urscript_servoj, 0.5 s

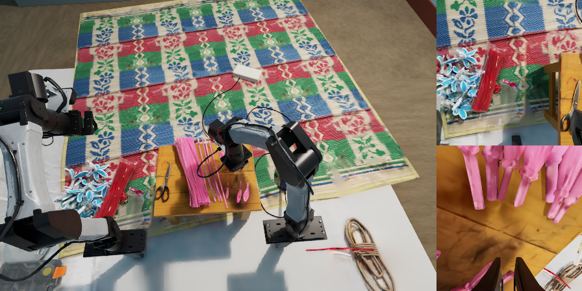R joints 38 108 70 -61 5 8, 238 -139 299, -7 -16 -98, 52 -85 10, 12. L joints 12 78 97 -83 6 11, 279 355 573, 46 0 -89, 1 -100 0, 98. Camera -174 -44 1186, 51 -2 -86, -7 -100 -1
servoj([0.6665, 1.8817, 1.2161, -1.0614, 0.0813, 0.1380]) # right
rq_move(224) # right
servoj([0.2171, 1.3558, 1.7013, -1.4491, 0.0981, 0.1843]) # left
rq_move(0) # left

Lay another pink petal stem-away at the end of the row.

servoj([0.5669, 2.0188, 1.3843, -1.1562, -0.0554, 0.2929]) # right
rq_move(225) # right
